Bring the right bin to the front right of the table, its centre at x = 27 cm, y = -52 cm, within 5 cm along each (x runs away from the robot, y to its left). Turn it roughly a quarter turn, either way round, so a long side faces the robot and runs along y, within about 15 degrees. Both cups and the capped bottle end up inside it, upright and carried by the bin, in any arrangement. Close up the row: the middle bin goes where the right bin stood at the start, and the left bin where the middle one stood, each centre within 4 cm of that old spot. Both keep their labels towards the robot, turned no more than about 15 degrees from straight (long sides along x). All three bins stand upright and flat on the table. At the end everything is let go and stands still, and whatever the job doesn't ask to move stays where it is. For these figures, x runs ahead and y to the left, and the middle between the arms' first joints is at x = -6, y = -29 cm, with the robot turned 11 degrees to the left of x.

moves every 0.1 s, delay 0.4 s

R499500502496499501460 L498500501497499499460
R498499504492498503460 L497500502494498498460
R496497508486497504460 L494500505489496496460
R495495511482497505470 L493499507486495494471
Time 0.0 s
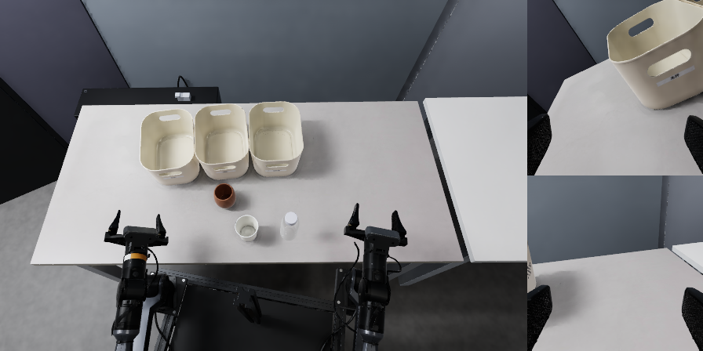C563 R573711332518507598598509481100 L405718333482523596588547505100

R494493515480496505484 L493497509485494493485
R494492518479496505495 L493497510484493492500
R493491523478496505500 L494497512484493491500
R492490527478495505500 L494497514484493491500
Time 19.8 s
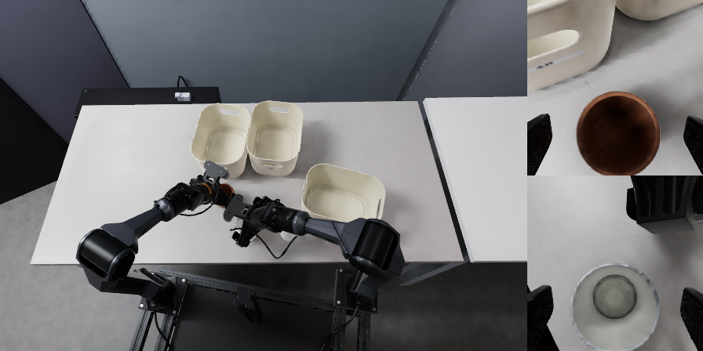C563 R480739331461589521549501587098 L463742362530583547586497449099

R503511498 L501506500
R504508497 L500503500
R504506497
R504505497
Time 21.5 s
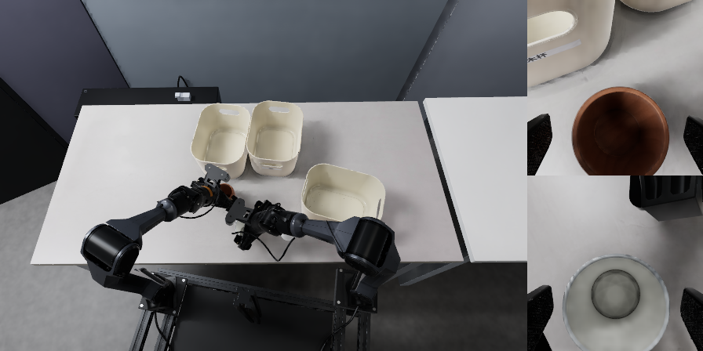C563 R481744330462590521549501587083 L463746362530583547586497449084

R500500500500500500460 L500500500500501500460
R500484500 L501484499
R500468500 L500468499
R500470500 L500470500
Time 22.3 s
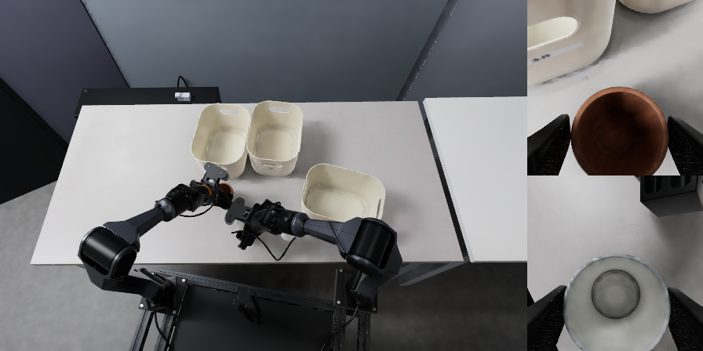C563 R481741330462590520549501587073 L462742361530584546586497450071

R499492501 L501492502
R499493501 L501493502
R499495501 L501496501
R499498500 L500498501
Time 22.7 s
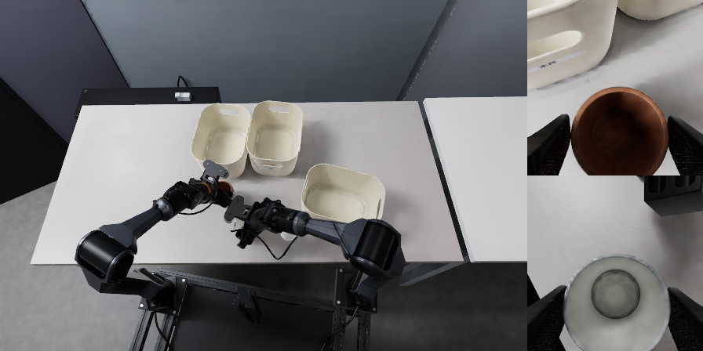C563 R481738330463591520549501587073 L462740361530584546586497450071

hold
hold
hold
R503486502501503500490 L501496500
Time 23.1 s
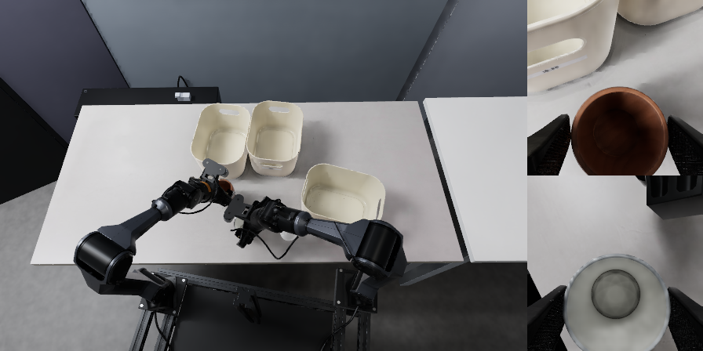C563 R481737330462590520549501587073 L463738362530583547587497450071

R505472503501506501490 L501493500501501500490
R511462505501511502490 L503491500
R517461507501513503490 L504492499502501499490
R519465507501514502490 L505493498
R523468510501516503490 L508492498502501498490
R527469513501519503490 L511491498503502498490
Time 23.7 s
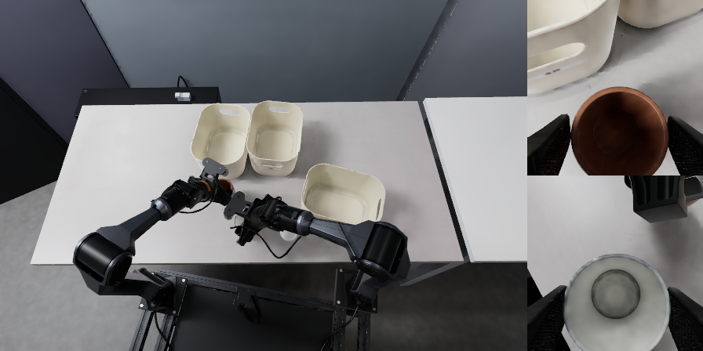C563 R482729331462589524554501584073 L463736362530583548586497450071

R523477511501516503490 L510493499502502499490
R526479512502517503490 L512491499503502498490
R529479513502519504490 L514489499503502498490
R534479514502522504490 L518488498503502497490
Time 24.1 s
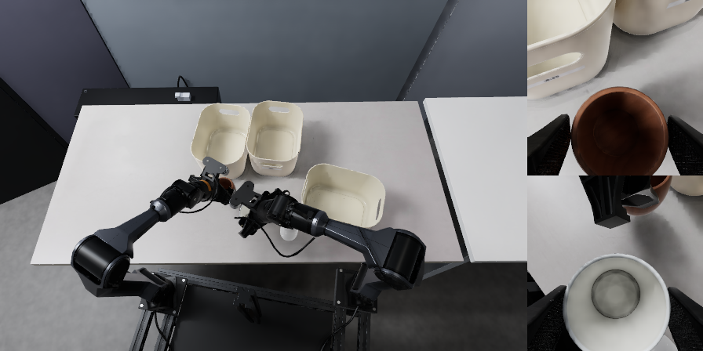C563 R487719333463588530565502576073 L464734362532581549586497449071

R535482513501524504490 L520487498504502497490
R536486512501524504490 L520488498504503497490
R536489512501524504490 L520488498504503497490
R536493511501524503490 L521487499504503496490
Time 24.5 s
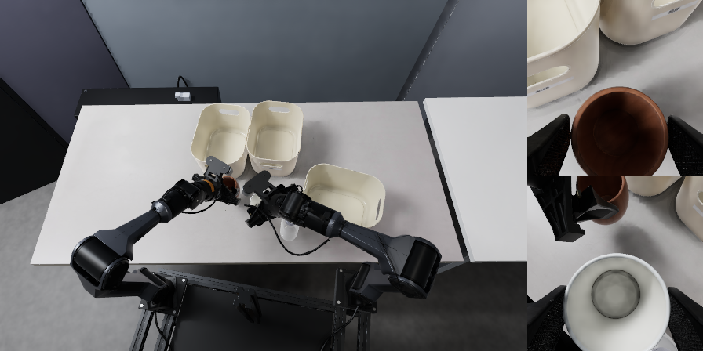C563 R497709337466585541581504559073 L469731361534579550585497447071

R536497510500524503490 L522487499504503496490
R537500509500524502490 L523487499504503496490
R537501508500524502490 L523488499504503496490
R537504507500524502490 L523489500504503496490
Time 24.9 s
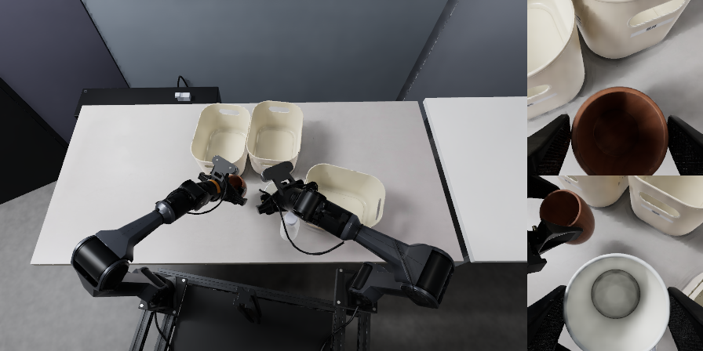C563 R507703341473582551593509536073 L475727361538577552583497444071

R537506507500524502490 L524490500503503496490
R537508506499525502490 L524491499503503496490
R536509506499525502490 L524491499503503496490
R537511505499524502490 L523491499503504496490
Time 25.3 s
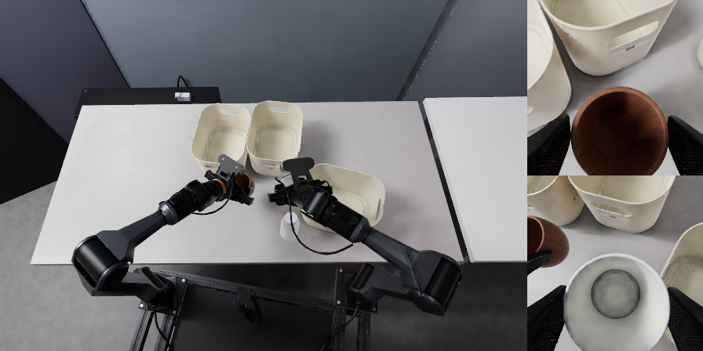C563 R517701344484580557599513510073 L481722360542573554581496442071

R537513504499524502490 L524491499503504496490
R537515503499524501490 L524491498503504496490
R537516502499524501490 L525491498503504496490
R538518502498524501490 L524491498504504496490
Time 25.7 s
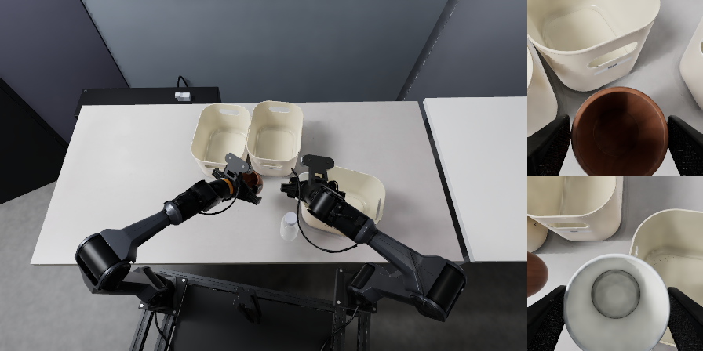C563 R528702347497580560597517482073 L487718360546569555579495439071

R538519501498525501490 L524490498504504496490
R538522501497524500490 L524490498503504496490
R538524500496524500490 L524490498503504496490
R538527500495524499490 L525491498503504496490
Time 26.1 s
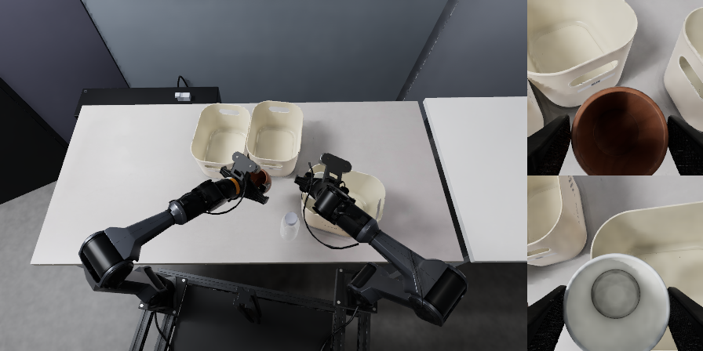C563 R537706349508580559590520460073 L493715360550566556577495437071

R538530499494524499490 L525491498503505496490
R538534499494524499490 L525491498503505496490
R538536498493524499490 L524491498503505496490
R535538499492522500490 L523493497503505497490
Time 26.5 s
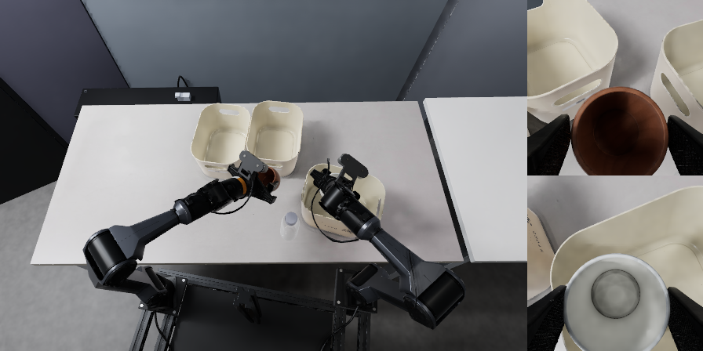C563 R550711350522582553572523435073 L500711359555562556575494434071

R533539499492521500490 L522494497503505497490
R523531499493514500490 L517497498502504498490
R519532498493512501490 L515498498502503498490
R517532498492511501490 L513499498501503498490
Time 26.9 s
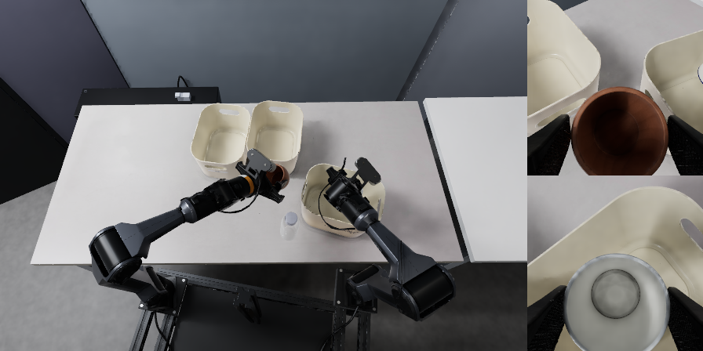C563 R561719351534584542554519418073 L506708359558559556572494431071

R516533497491511501490 L513499498501503498490
R512529496492509501490 L512499499501503498490
R508526495493507501490 L511499498501502498490
R505524495493505501490 L510500498
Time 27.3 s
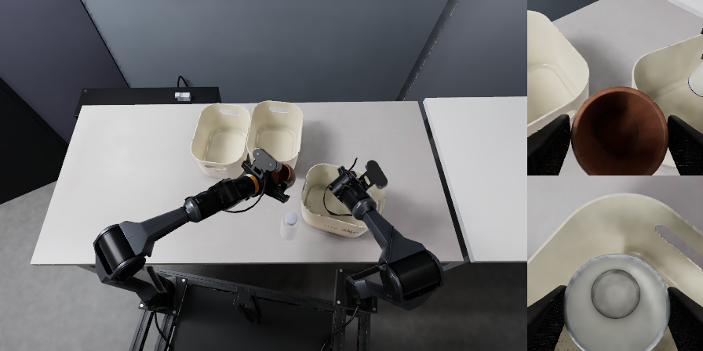C563 R569729352541587529537513408073 L510706359561557555570494429071

R504522494493505501490 L510500498
R503520494494504501490 L509500499501502499490
R503518494495504501490 L508500499
R502517495495503501490 L508501499
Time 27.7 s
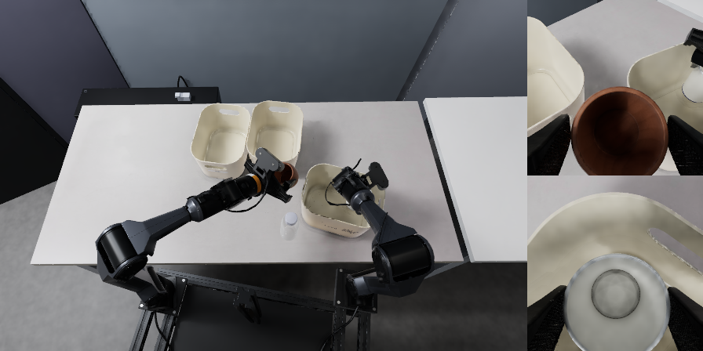C563 R572735353542588521530509405073 L512705358562556555569494428071

R503518494494503501490 L508501499
R503517494494503501490 L508501498
R502514494495503501490 L506502499
R501510495496502501490 L505503499
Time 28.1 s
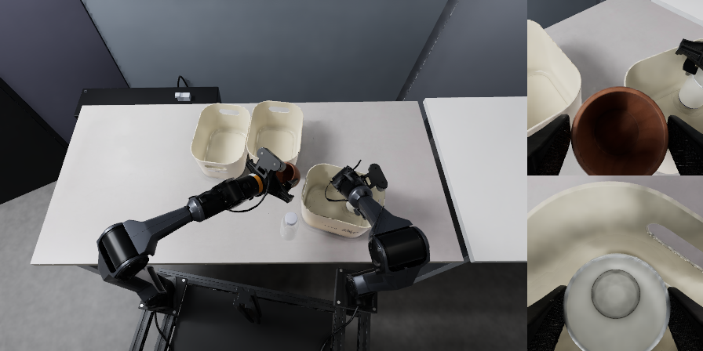C563 R572739353542589517527506404073 L513705359563556555569494428071

R501508495497501501490 L505503499
R501508496 L505503499
R501507496 L504502499
R501507496 L503500499
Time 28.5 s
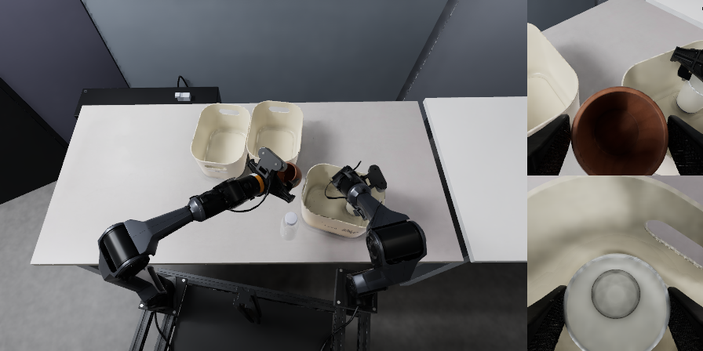C563 R573741352542590514526503403073 L514704358563555555568494427071

R501506495 L502499500
R501505496
R500503497
R500502498
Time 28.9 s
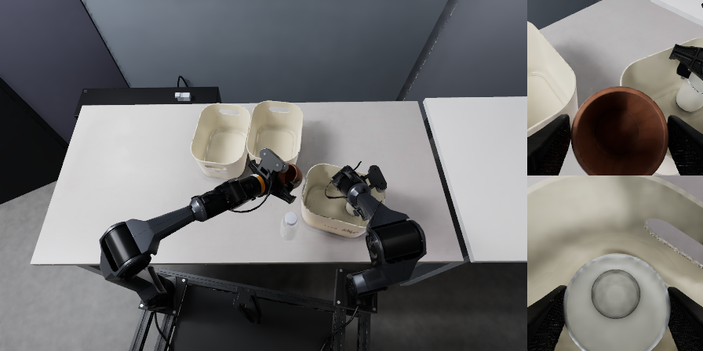C563 R573742352542590514525503403073 L514705358563556554568494427071

R500502498
R500502499
R500502499
R500502498
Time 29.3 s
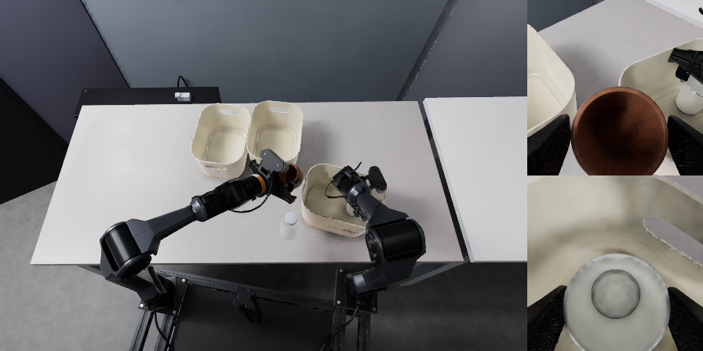C563 R573743352542590512524502403073 L515705358563555554568494427071

R500502499
R500502499
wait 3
R500501499500500500514
R500501499500500500511
R501501498499501500509
R500495503
R500493505
R500493505
R500486504
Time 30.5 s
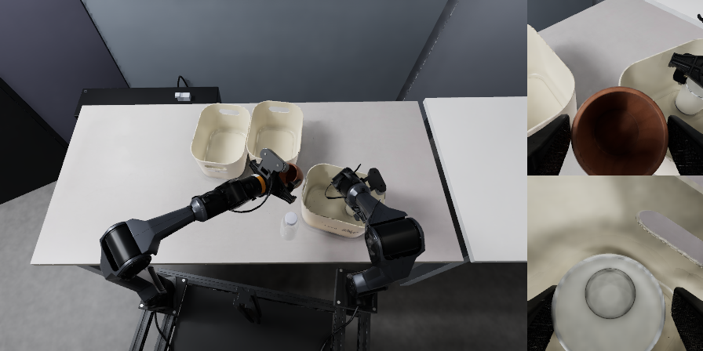C563 R573745350542590510525500403084 L515705358563555554568494427071

R501479502
R501468501503500499500 L506498499502501497490
R502460501504500499500 L511495498504502494490
R502466501503500499500 L511496498504502494490
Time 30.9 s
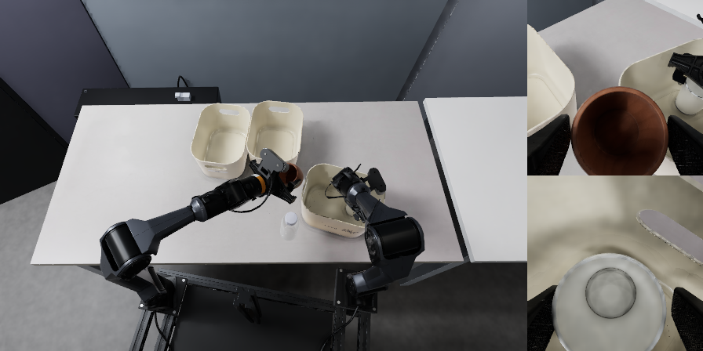C563 R573744351541590510524500403084 L515705358563555554568494427071

R504465502505500498500 L519500496503503496490
R508462504508500498500 L527504495502504498490
R510460505510500498500 L532504494502505499490
R520465509509500496500 L533506495501505501490
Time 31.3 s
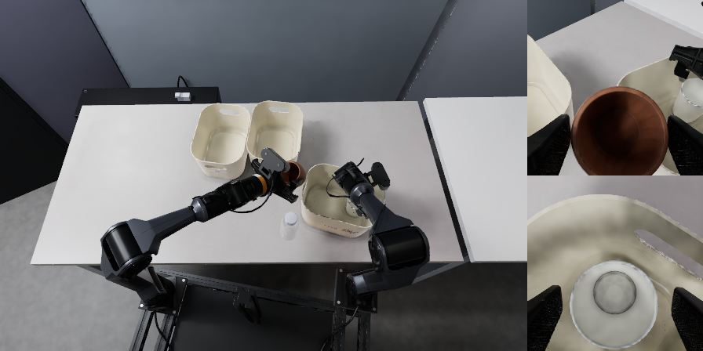C563 R574733352542590513524503403084 L518703358567549555566493426071

R530471512508500494500 L532509496500506503490
R534476513508499493500 L528512498499506504490
R537480515503499495500 L523520499498505507490
R539483517499498497500 L520527499497505509490
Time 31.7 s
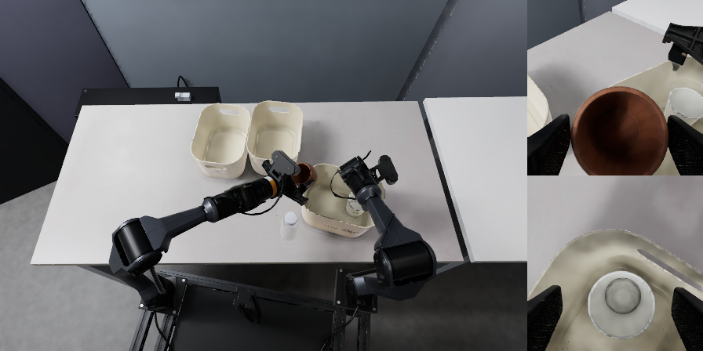C563 R576724353543588519523510403084 L526704357570547553563494423071

R536487517496497499500 L517527498497505509490
R524496513494497501500 L517532498496506512490
R514501510493498503500 L519535499495507513490
R508503507493499503500 L517533498494507513490
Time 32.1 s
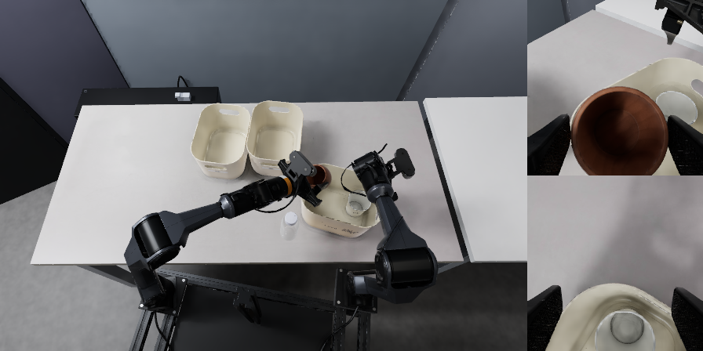C563 R587717356548585521522512403084 L536708358572550549558496419071

R504502504495499502500 L519534497494506513490
L521534496493506514490
L519530496494505513490
L517530494494505513490
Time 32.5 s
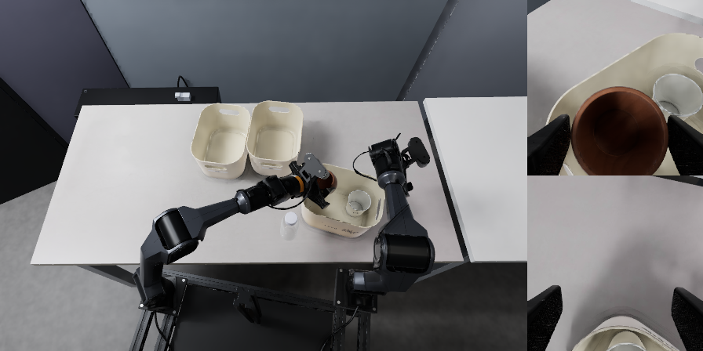C563 R595716361546587516524505403084 L544720358568561541552499414071

L514528494494504512490
L511525494494504510490
L507520494495503508490
L504517494496503507490
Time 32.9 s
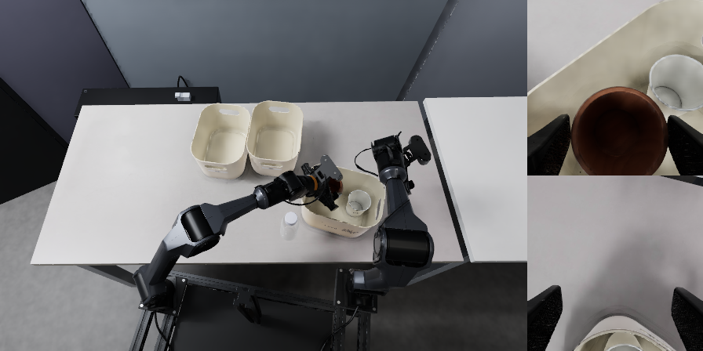C563 R596716361546588514524503403084 L551729359562570534548500412071

L502514494496502506490
L500512494496502506490
L499511494497501505490
L499511494497501505490
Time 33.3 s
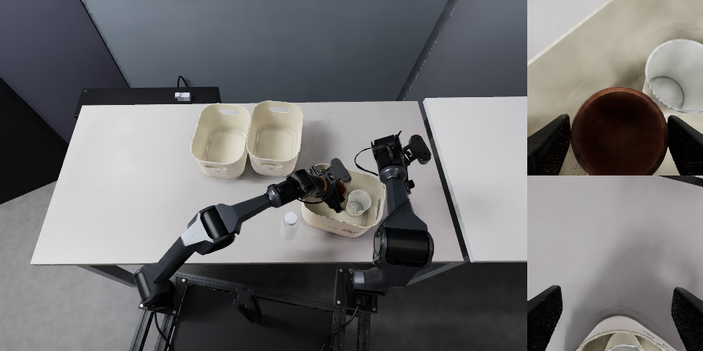C563 R596716361546588514525503403084 L555737359556578529545500411071

L500510495497502504490
L499510495497502505490
L498508496497501504490
L497505495498501503490
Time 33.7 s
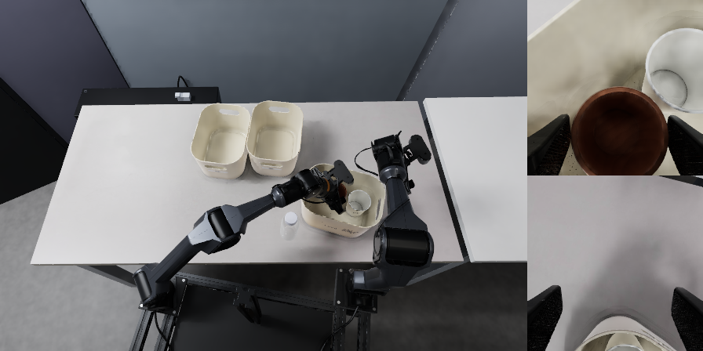C563 R596716361546588514525503403084 L556741358553580526545500411071

L497503495498501502490
L498501496
L498502496
L497501496
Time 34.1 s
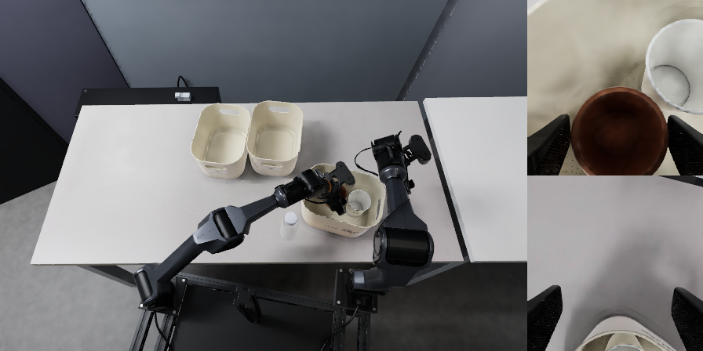C563 R596716361546588514525503403084 L557743358551582525544500410071

L498501496
L498501497
L499500498
hold
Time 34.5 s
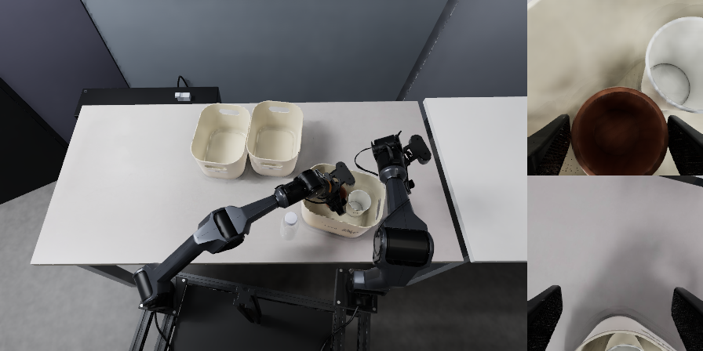C563 R596716361546588514525503403084 L557743358551583525544499410071

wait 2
L499499499500500501515
L499499499500500501515
L500499500500500500512
hold
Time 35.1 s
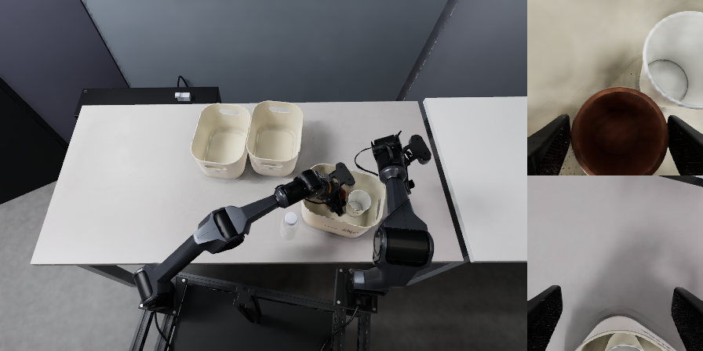C563 R596716361546588514525503403084 L556744357550583523544499410071

L501499502
L501499502
L500491501
L498483501502500497500
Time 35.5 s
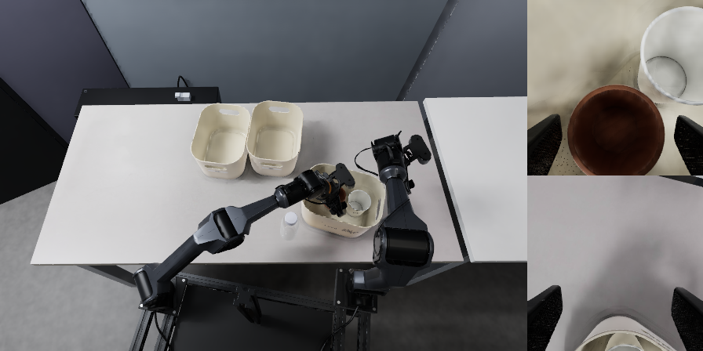C563 R596716361546588514525503403084 L556744357549584523543499410084

L490472498501500499500
L483465495500500501500
L471463490497500505500
L461465485495500509500
L458474481495500510500
L459482480495499510500
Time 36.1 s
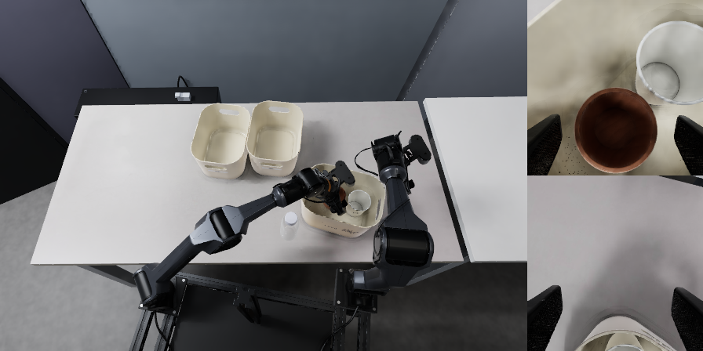C563 R596716361546588514525503403084 L555737356551582524543499410084

L464489482496499508500
L464494480496499506500
L463496478497499505500
L467497478498499504500
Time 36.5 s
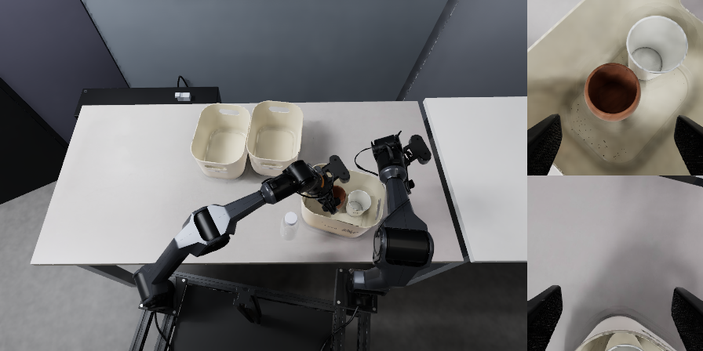C563 R596716361546588514525503403084 L545723351546586521543499410084

L471498479
L474500481
L477502484
L481502487
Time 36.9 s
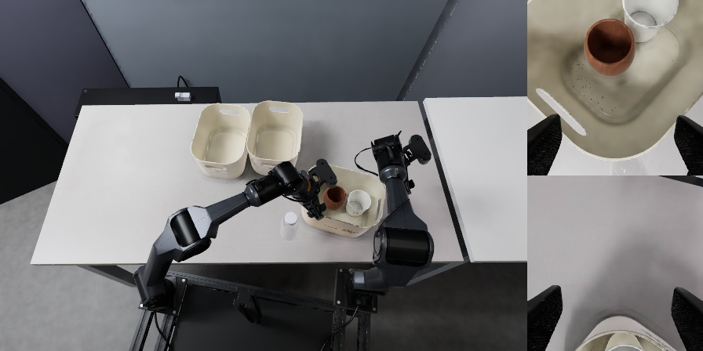C563 R596716361546588514525503403084 L532719343540590517543498410084

L487502492
L489504494
L490506495
L491508496
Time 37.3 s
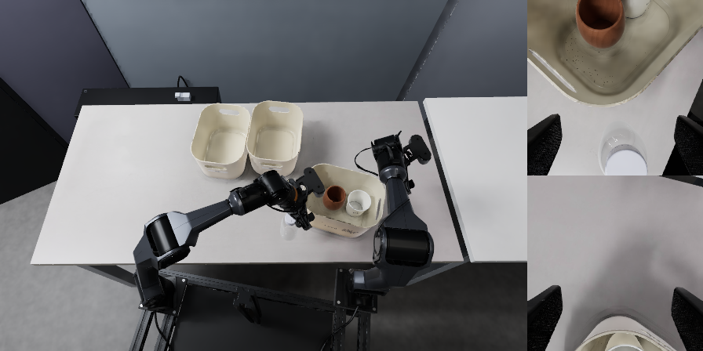C563 R596716361546588514525503403084 L523718335540590516543497410084

L492508496
L493507497
L493506497500499499500
L493506497
